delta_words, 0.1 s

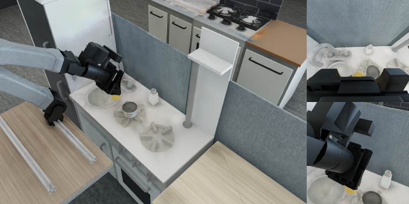R -158 685 765, 55 69 47, 66 -1 -75, 43. Camera 796, 0 70 71, 100 0 0

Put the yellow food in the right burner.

R right 25 up 4 near 27 cw 5 tipleft 1 close 15
